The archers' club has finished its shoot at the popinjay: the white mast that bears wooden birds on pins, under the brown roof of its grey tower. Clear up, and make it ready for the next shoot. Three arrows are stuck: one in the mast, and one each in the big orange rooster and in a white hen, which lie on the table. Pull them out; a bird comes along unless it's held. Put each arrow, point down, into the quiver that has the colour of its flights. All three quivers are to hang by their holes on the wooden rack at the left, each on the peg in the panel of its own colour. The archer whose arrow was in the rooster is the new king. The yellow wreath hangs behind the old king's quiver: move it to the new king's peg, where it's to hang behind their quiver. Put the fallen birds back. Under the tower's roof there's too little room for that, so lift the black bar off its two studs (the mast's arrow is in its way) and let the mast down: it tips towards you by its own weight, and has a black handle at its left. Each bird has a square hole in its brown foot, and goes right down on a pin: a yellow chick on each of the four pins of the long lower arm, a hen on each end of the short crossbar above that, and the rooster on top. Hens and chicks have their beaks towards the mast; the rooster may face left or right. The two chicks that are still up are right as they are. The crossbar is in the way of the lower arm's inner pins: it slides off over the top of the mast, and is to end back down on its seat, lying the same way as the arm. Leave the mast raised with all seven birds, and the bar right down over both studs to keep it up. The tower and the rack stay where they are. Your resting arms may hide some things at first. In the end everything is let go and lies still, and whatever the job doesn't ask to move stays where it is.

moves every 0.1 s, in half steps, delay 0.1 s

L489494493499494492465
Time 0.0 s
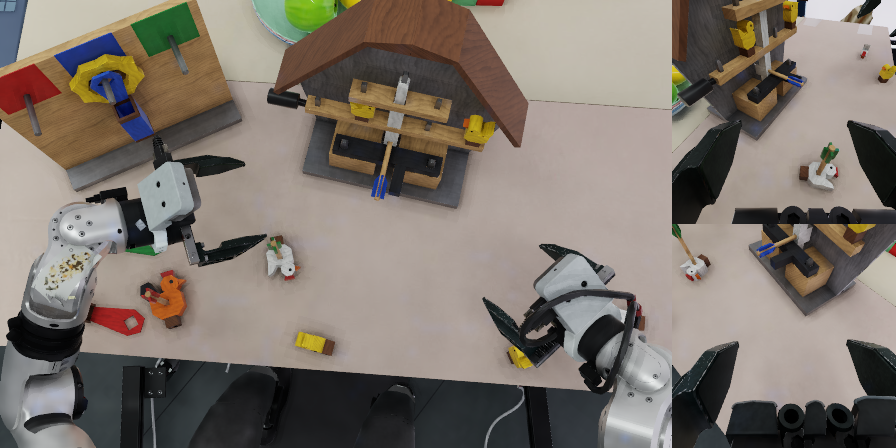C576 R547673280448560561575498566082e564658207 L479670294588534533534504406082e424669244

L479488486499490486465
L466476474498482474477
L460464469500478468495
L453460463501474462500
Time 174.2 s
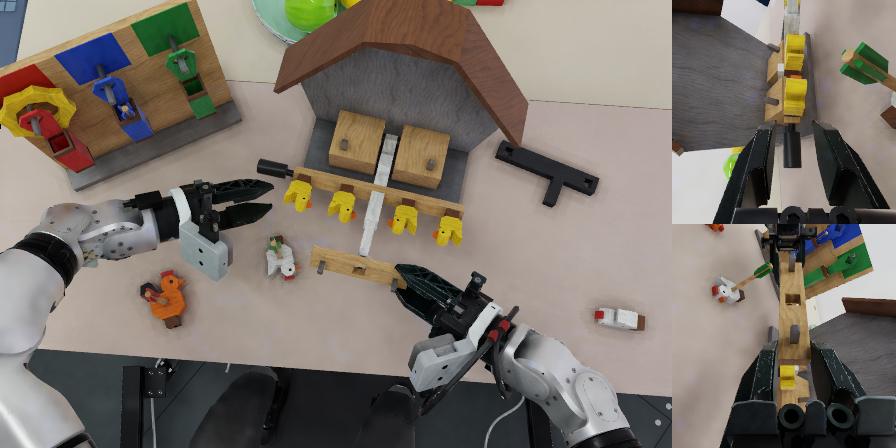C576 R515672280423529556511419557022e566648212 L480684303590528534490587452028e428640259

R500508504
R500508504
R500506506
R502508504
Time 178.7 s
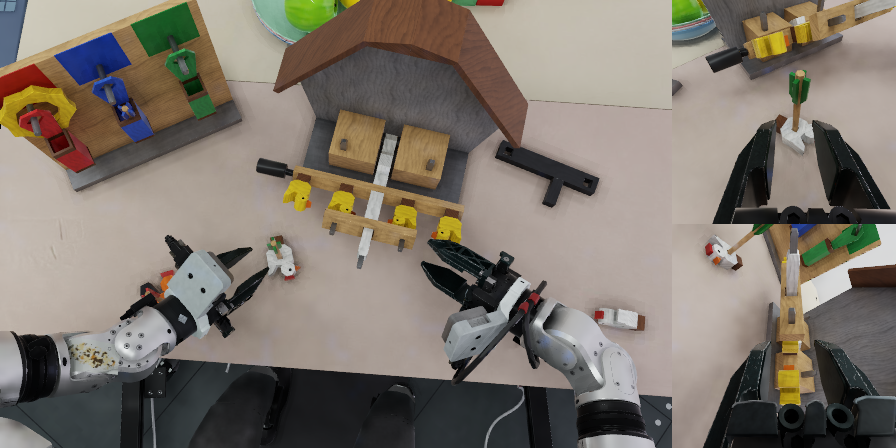C576 R524678287422529556511419557032e564656219 L479690281563544564569505428028e416637248

L505500492
L506500494
L506498496
L502500498
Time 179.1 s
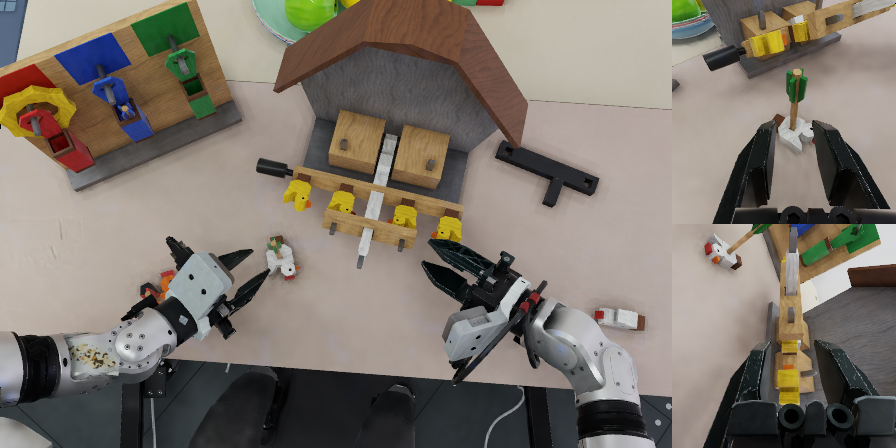C576 R524678287423529556511419557032e564656219 L479690281563544564569504428028e416637248

hold
hold
hold
hold
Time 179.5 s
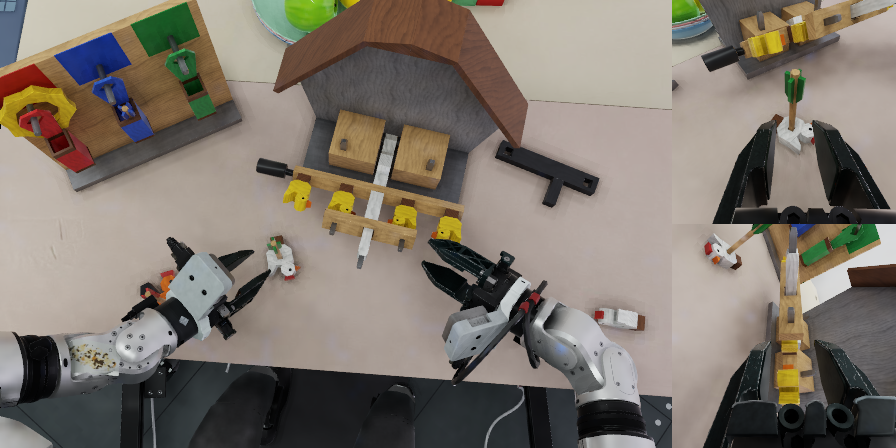C576 R524678287423529556511419557032e564656219 L479690280564544564569504428028e417638248

L511506507
L519512517
L524516526
L521518535498496500500
L516514529
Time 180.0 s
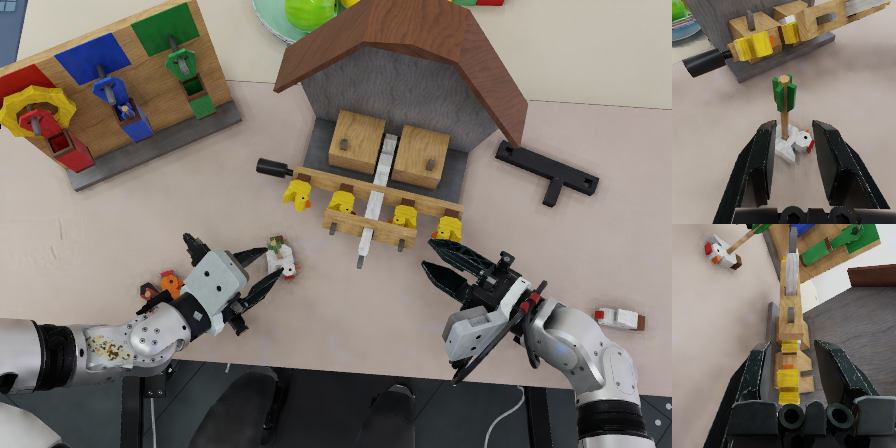C576 R524678287423529556511419557032e564656219 L484692282565544562567504426028e419640252

L510510525
L501504516
L499500510
L496498506500496500472
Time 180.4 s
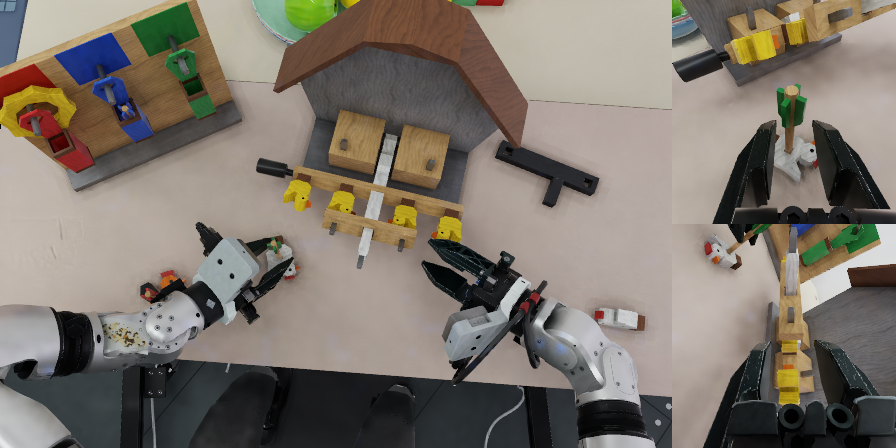C576 R524678287423529556511419557032e564656219 L486694285565544562568504427028e422641254

L496500506500498500472
L498498504500498498485
L498500504500498500494
L498500504500498500494
